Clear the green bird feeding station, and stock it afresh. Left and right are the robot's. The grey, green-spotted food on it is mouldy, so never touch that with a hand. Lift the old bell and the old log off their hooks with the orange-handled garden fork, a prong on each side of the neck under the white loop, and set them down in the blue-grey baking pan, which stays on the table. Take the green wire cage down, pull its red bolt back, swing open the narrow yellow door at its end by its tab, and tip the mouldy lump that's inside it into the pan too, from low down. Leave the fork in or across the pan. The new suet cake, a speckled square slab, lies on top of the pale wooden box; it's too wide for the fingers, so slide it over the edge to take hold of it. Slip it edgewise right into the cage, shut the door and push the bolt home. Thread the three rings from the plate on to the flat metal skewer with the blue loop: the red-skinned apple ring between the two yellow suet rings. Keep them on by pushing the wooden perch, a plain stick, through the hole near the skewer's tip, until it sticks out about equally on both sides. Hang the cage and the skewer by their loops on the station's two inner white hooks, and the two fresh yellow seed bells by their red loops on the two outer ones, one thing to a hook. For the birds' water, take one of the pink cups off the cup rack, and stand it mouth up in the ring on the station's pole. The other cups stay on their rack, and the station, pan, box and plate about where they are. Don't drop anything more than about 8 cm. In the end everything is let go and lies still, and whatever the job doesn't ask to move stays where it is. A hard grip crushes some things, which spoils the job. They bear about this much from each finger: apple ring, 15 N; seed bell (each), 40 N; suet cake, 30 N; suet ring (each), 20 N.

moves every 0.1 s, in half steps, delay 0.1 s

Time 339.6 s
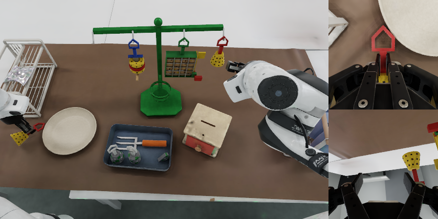C559 R572645377519564574405492531078e611581227 L361706350502600499572498431012e373584247

R556524443471528517500 L486446501502494506490
R546522452475522515500 L484460499500494508490
R548524448475524515500 L484470501500494508490
R551526442471526517500 L484480501498494508490
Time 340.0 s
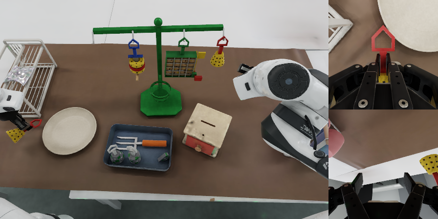C559 R581647370525573564411491545078e615583223 L361700350504600500572498431012e372585242

R542524450475522515500 L484484501498494508490
R544522448473524517500 L484486499498496508490
R548524444471526519500 L484486501498496508490
R538520452475522517500 L484488501500496508490
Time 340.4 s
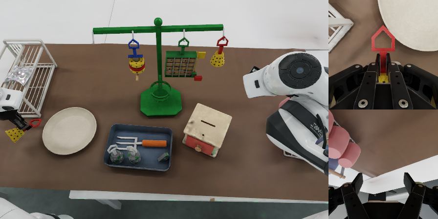C559 R590650363530581551420492559078e617584220 L361699350504600500573497431012e372585241

R542518452475524517500 L484492501500498508490
R546518450473526519500 L490498498
R536514458477522517500 L494500498
R542512456475526519500
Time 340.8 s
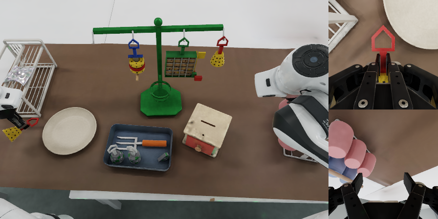C559 R598654355531588537429495571078e619585218 L359698350500600500574500432012e372585241

R548514452473530521500
R540510460477526519500
R544512460475528519500
R548514454473532521500
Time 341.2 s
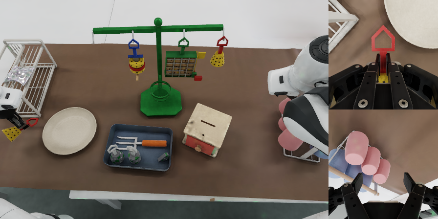C559 R606657348530593523440499580078e620586218 L359698350500600500574500432012e372585241

R538510462477528519500
R540512464477528519500
R537516466479528519500
R533518469479526517500
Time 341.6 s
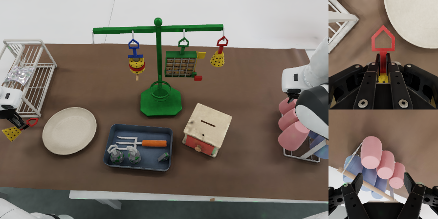C559 R615659341526596509451505587078e620586217 L359698350500600500574500432012e372585241

R525522477483522517500
R515524485487518515500
R508526492489514513500
R502526494488512511500
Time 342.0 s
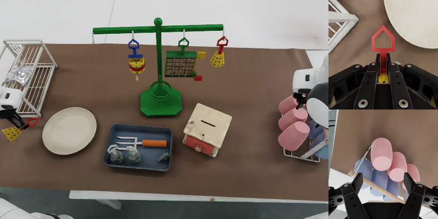C559 R621662337523597501459508591078e620586217 L359698350500600500574500432012e372585241

R500526496488512511500
R496528498490510508500
R494528500492508508500
R492530502494506508500
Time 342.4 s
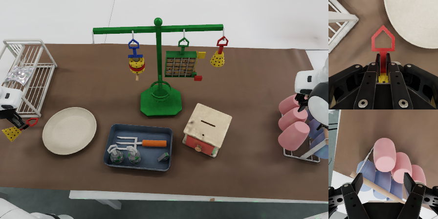C559 R622664335522598498462511592078e619586218 L359698350500600500574500432012e372585241

R492530504496506508500
R492524506496506508500
R490518510498506508500
R491514512498504508500
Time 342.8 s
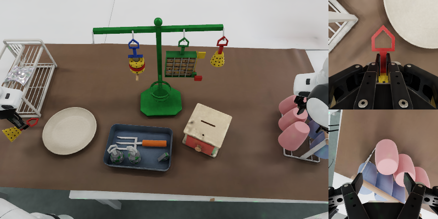C559 R623667334521598496462512592078e619586218 L359698350500600500573500432012e372585241

R491512512500504508500
R491512512500504508500
R491512512498504508500e483490517
R492510510498504506500e483490517
R494508508
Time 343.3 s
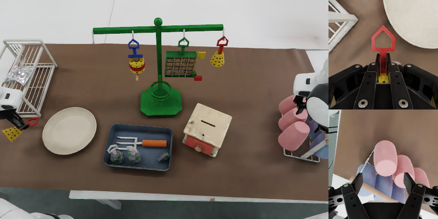C559 R622668335519598496463511592078e619585219 L359698350500600500573500432012e372585241

R496502506
R496496504
R498490502
R500490502
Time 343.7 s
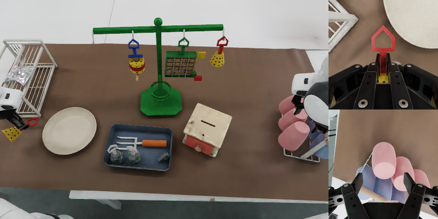C559 R621670336518598495465511593078e617584221 L359698350500600500574500432012e372585241

R502492500
R502494498
R502498498
R500498496
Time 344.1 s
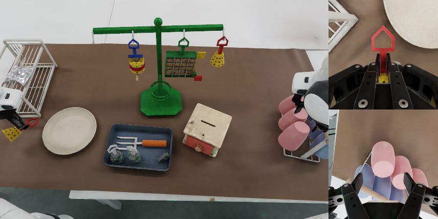C559 R621669336518598496464511593078e617584221 L359698350500600500574500432012e372585241

R500500496
R500500496
R500500496
hold
hold
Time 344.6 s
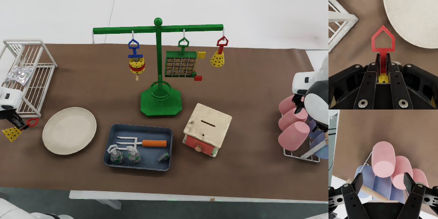C559 R621669336518598495464511592078e617584221 L359698350500600500574500432012e372585240

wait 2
L502490500500496504490
L504480500498494510490
L508456498497486520490
L510436496495480528490
L508414496498474536490
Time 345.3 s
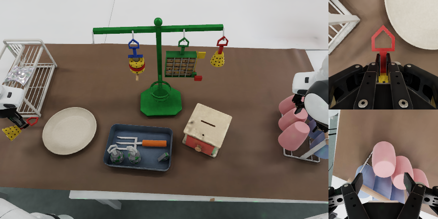C559 R621669336518598495464511592078e617584221 L360695351495600500575504434012e373585239

L500400498500470542490
L494394500504468544490
L492394504506468546490
L492400508512470544490
